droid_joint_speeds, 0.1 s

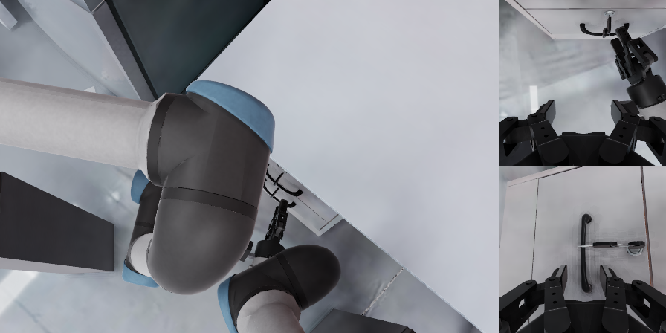R joints -197 58 38 -254 -130 -68, 282 -107 191, 95 9 -29, 30 -11 95, 40. L joints -195 -6 116 -202 -86 -61, 210 10 358, 7 -3 -100, -34 -94 0, 68. Camera 60 -102 1585, 21 8 -97, 36 -93 0

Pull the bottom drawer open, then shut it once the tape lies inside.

[0.05, -0.02, 0.06, -0.02, -0.05, 0.03, 0.53, 0.00, 0.00, 0.00, 0.00, 0.00, 0.00, 0.20]
